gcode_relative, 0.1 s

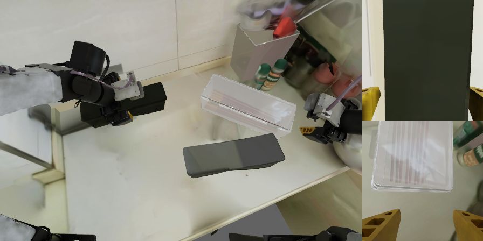R 322 -351 86, 51 39 -76, 84 -39 37, 57. L 399 186 51, 39 -27 -88, -90 -32 -30, 93. Camera 55 -6 546, 49 2 -87, 1 -100 -1

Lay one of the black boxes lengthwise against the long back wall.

T1 G91 G1 X0.0 Y0.0 Z0.0 A0.0 B0.0 C0.0 S55.9
T2 G91 G1 X-3.3 Y2.8 Z4.3 A0.1 B-1.2 C2.4 S93.5
